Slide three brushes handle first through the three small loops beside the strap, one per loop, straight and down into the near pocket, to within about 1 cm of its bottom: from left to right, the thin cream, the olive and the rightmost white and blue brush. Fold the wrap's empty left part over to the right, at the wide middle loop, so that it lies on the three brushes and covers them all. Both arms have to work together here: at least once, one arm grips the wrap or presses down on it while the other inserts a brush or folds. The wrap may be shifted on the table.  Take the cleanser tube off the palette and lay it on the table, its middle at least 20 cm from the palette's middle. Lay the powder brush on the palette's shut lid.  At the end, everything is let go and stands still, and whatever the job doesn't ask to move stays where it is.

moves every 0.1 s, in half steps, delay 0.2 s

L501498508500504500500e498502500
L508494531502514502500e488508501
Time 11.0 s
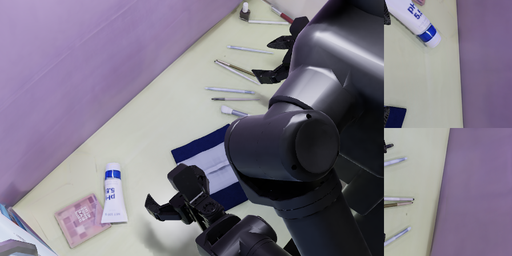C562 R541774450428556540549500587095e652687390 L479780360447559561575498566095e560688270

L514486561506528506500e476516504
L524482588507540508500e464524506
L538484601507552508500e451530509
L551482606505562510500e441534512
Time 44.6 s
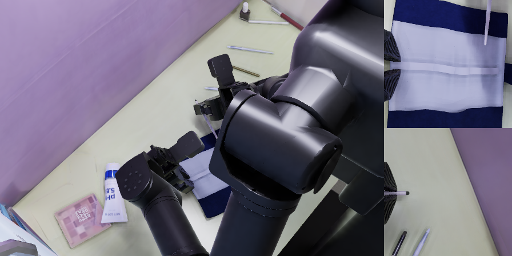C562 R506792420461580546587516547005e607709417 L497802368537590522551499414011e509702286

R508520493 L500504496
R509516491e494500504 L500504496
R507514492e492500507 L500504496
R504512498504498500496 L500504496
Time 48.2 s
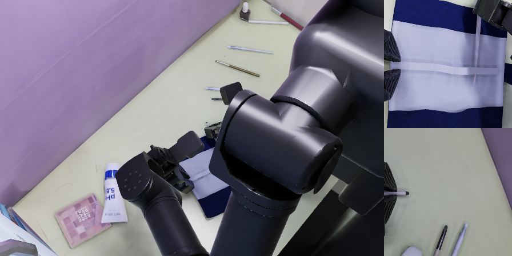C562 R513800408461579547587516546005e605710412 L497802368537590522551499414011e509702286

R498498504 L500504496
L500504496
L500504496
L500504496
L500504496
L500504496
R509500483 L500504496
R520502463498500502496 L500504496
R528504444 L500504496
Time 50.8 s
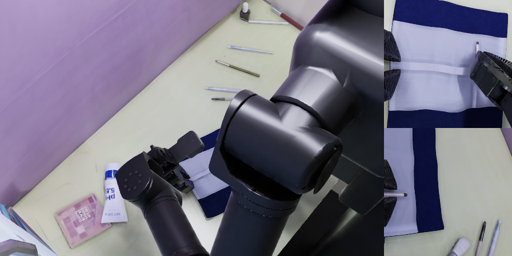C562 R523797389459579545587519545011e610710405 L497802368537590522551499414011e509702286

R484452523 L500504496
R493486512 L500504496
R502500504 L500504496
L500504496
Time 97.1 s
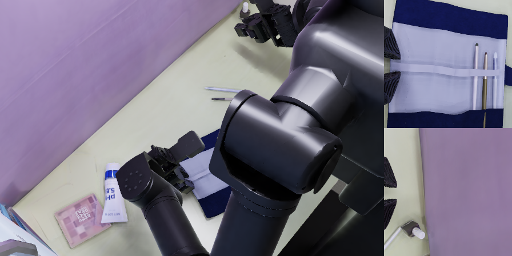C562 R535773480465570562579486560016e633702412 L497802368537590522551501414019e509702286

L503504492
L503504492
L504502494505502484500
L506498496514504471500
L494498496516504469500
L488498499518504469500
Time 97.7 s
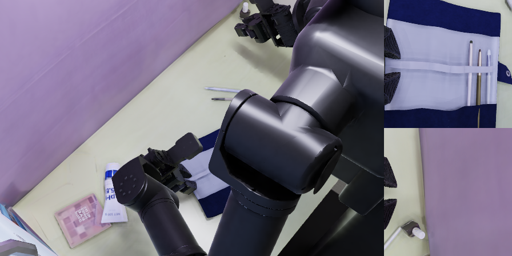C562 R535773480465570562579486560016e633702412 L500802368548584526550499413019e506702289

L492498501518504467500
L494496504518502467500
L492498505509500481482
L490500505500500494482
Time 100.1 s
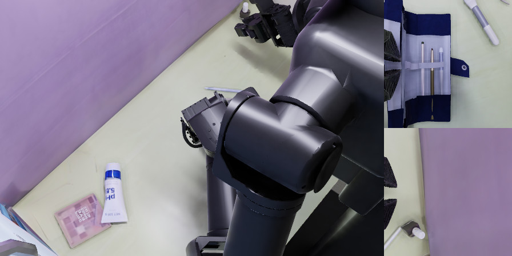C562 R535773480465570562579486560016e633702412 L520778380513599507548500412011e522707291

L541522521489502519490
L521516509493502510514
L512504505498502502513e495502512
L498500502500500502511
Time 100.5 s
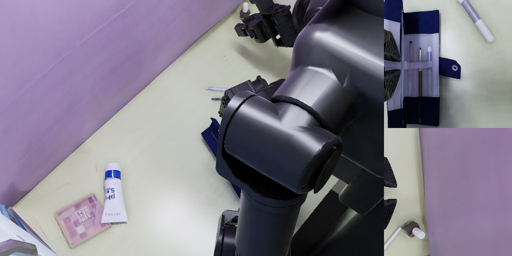C562 R535773480465570562579486560016e633702412 L528781383500600499547499412012e529710300

L498502500500500502505
hold
hold
hold
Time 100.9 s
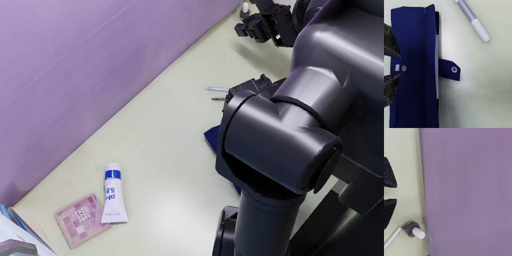C562 R535773480465570562579486560016e633702412 L528781384499600499547500412023e529711302

hold
L498480500500500498508
L500480500500500498508
L498488506502500500507
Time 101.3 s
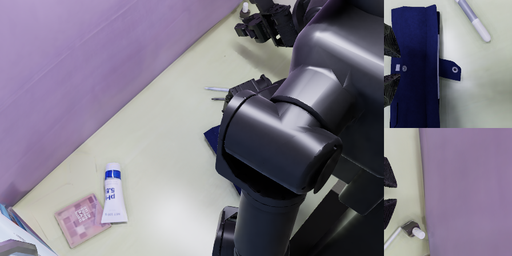C562 R535773480465570562579486560016e633702412 L528780383500600498547499412025e529711302

hold
hold
hold
hold
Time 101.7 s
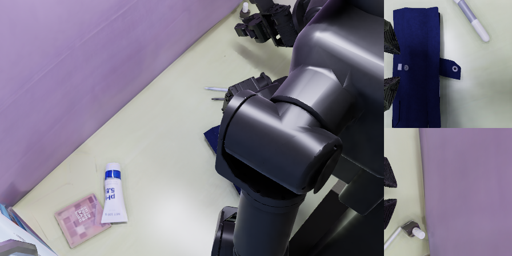C562 R535773480465570562579486560016e633702412 L528779383500600499547499412031e529711301

hold
hold
hold
L492502499500498500500e496500500
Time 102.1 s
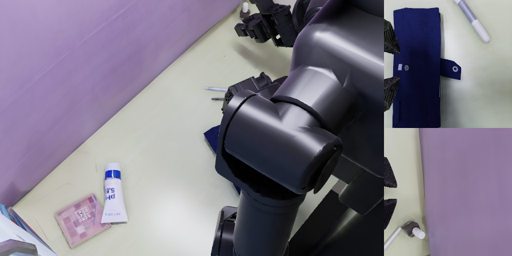C562 R535773480465570562579486560016e633702412 L528779383500600499547499412031e528711301

L470512500502488498500e490500499
L436522498502476496500e480498499
L400532494502464494500e472498498
L372534490504454494500e464498500
L347532480504444496500e458496497
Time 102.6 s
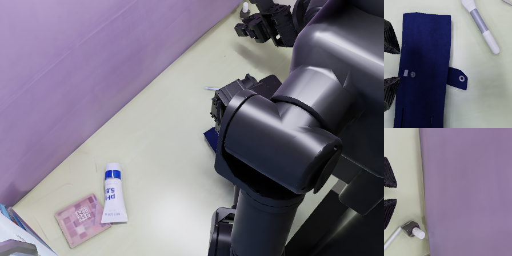C562 R535773480465570562579486560016e633702412 L518782384504600502560499420031e525710301

L332526471506438498500e454494497
L322518462508434499500e454492497
L321510452508432499500e454490495
L327500445510434499500e454488495
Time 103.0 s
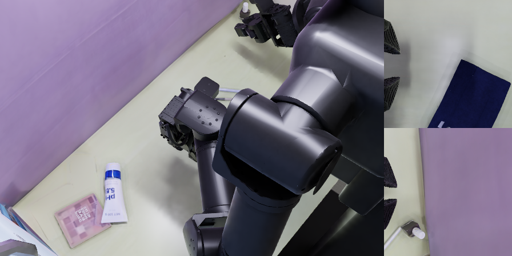C562 R535773480465570562579486560016e633702412 L487788379506599509588499452031e517709301

L341492442510438501500e458488493
L362488439508442501500e464488494
L389486447508452499500e470490494
L418488459506464500500e476492494
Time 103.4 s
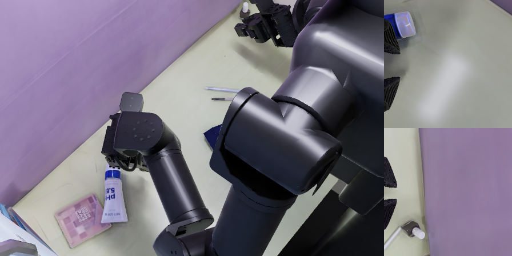C562 R535773480465570562579486560016e633702412 L456787368501598518600500495031e509707299

L450492473504478500500e486494497
L481498487502492500500e494498498
L494502494
hold
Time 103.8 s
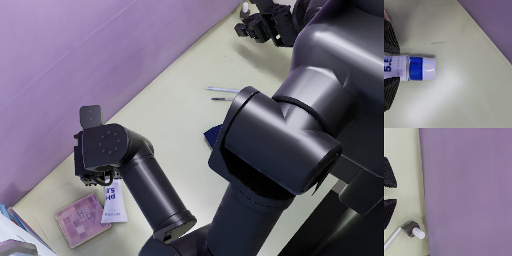C562 R535773480465570562579486560016e633702412 L445785363498598522599500512031e505706299

hold
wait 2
L506506496498500500520
L510510495498500500520
L512514493500500500535
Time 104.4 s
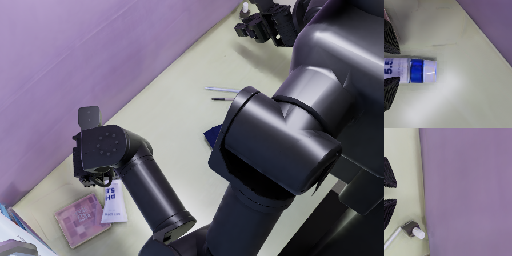C562 R535773480465570562579486560016e633702412 L445786362498598522599500512035e506706298

L514514495500500500526
L510528499500500498517
L504542502500500498507
L502546500
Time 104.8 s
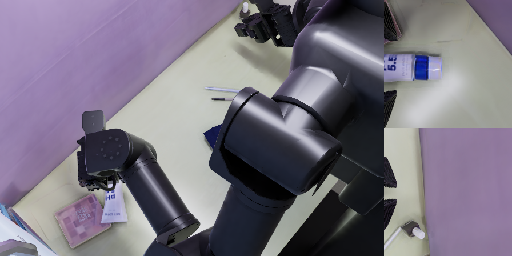C562 R535773480465570562579486560016e633702412 L447789361498598521599500511070e507706298

L502538502
L500534504
L500534504
L500520504502500500460
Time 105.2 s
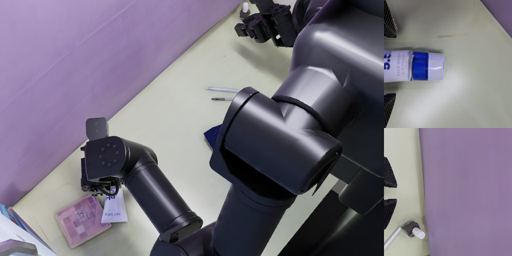C562 R535773480465570562579486560016e633702412 L447798361498598521599499511071e509707301

L500506504502500500460
L500500502500500500467
L502500502500500500485
L502500502500500500488
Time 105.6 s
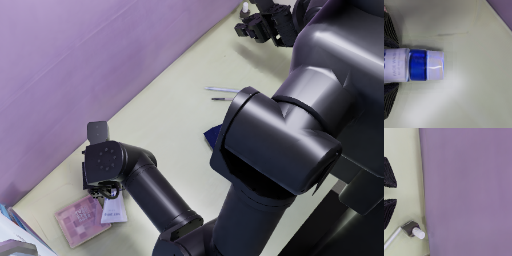C562 R535773480465570562579486560016e633702412 L447801361498598521599500511045e509708302

L502500502500500500488
L502500502500500500488
L502478502
L502456502
L496442502
L494442498
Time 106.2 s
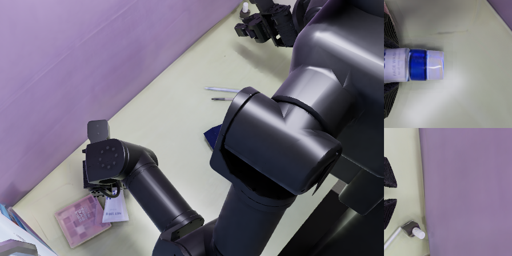C562 R535773480465570562579486560016e633702412 L448797361499598521599499512045e509707301

L496466500
L496488500
hold
hold
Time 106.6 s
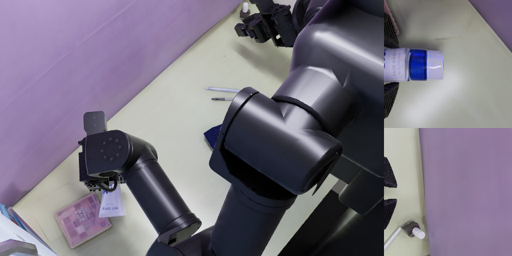C562 R535773480465570562579486560016e633702412 L447790361498598521599499512045e508707299

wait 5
L519502521502500500490
L539502545504500500490
L556504562506500498490
L537502540
L536502538504500500490
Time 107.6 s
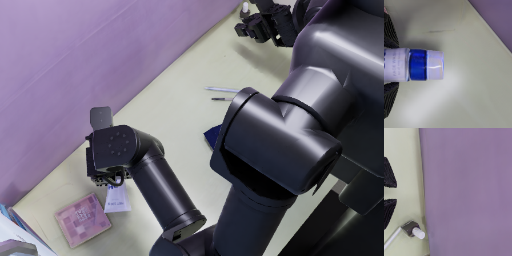C562 R535773480465570562579486560016e633702412 L453790368498597523599500512045e511708301

L541502547506500502490
L558504562508502499490
L537504540
L535506540e505504512
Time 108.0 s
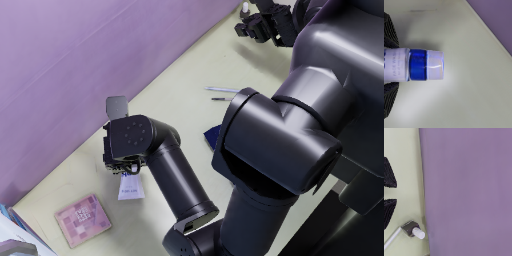C562 R535773480465570562579486560016e633702412 L461790376497596526599500512045e515710304

L541510547504500502490e511504517
L548508557506502500490
L534526538
L521548521
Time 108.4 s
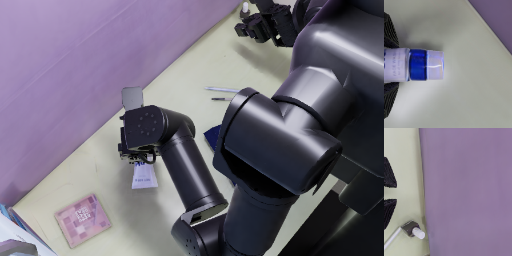C562 R535773480465570562579486560016e633702412 L468792385497596528599500512045e518711308

L510548505
L506536502e490498497
L502518500502500500521e487498491
L494504498500500502521
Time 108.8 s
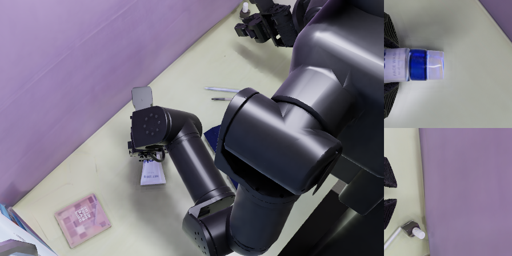C562 R535773480465570562579486560016e633702412 L472800388498596529599499512045e520711311

L500502498500500500517
L502502502500500498507
hold
hold
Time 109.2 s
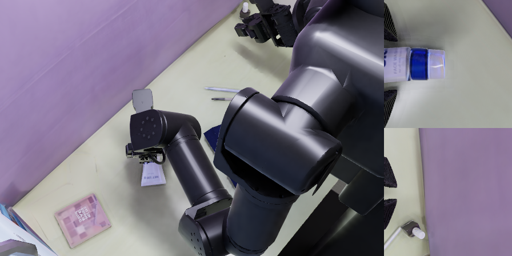C562 R535773480465570562579486560016e633702412 L471801387497596529599500511064e519711310

hold
hold
L500462502
L500426500
L494420506502500504485
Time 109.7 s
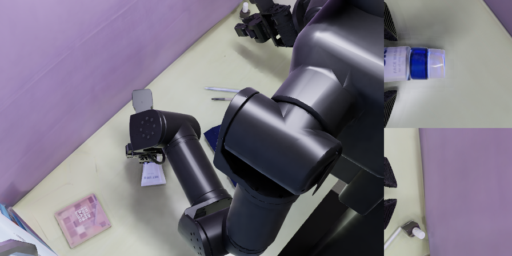C562 R535773480465570562579486560016e633702412 L472799387499596529599498512064e518711310

L496434506502502504485
L500450504502502500467
L496458502502500502474
L496476502500500502483
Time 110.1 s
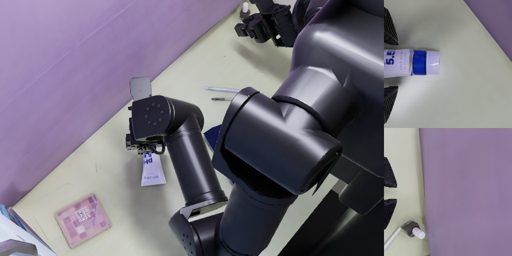C562 R535773480465570562579486560016e633702412 L471785387498596530599499512047e515710307

L500492502500502500493
hold
hold
hold
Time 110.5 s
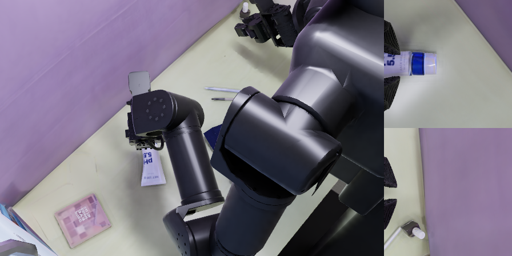C562 R535773480465570562579486560016e633702412 L471782388497595530599499512029e513710307

hold
L503498510500504502500e498500502
L514492539504516504500e493500512
L527486576510532507500e487500521
L547478607511548511500e482498533
L574472631513562515500e475496542
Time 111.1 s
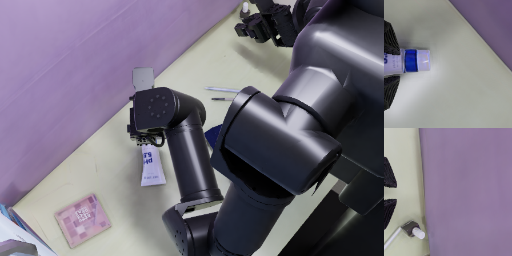C562 R535773480465570562579486560016e633702412 L473781395498594533600502500029e511709309

L599468643515572517500e471494550
L618468634513582521500e466490554
L635474615511590523500e464486556
L649486590508594525500e464484556
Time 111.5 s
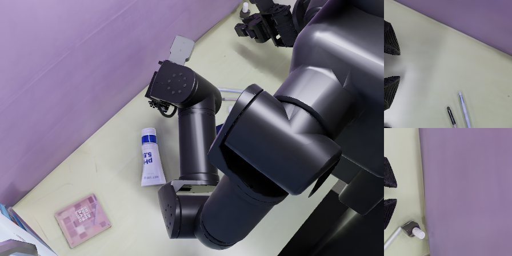C562 R535773480465570562579486560016e633702412 L492775422506591541586516452029e506708318

L647502556504596528500e462480554
L639518519500596530500e463476552
L617534485496592532500e463474548
L591546460492586532500e467474544
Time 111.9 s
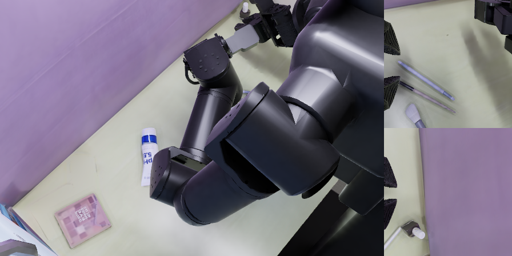C562 R535773480465570562579486560016e633702412 L523775435517592536532530410029e499704328

L564552444488576529500e469474540
L536552438486566527500e474476534
L514546441488554523500e478478527
L499536452491540519500e483484519
